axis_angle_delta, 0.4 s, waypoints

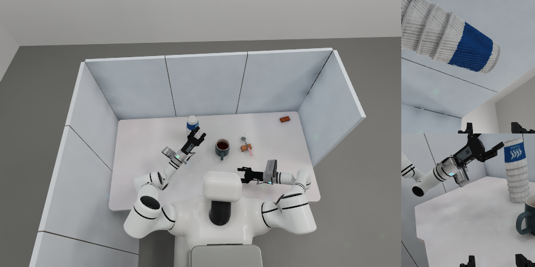R 288 -139 82, 26 88 -40, 89 -38 -25, 62. L 460 57 249, 70 -65 31, 4 47 88, 62. Camera -159 49 1299, 50 1 -86, -2 -100 -2

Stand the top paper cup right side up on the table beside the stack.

left position: 4.2 2.6 1.6; rotation: -0.80 0.59 0.11 33.0
